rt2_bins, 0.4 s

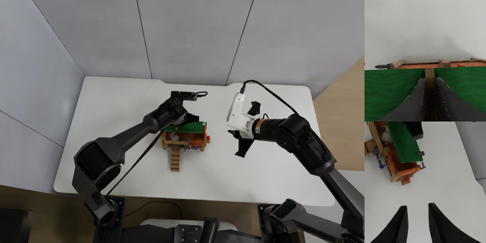R 243 -121 332, 38 37 -85, 91 -30 28, 20. L 333 63 180, 28 -2 -96, -3 -100 1, 9. Camera -32 36 968, 42 1 -91, 4 -100 1

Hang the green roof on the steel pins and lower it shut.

0 128 128 128 128 128 128 205 124 126 123 130 129 129 254
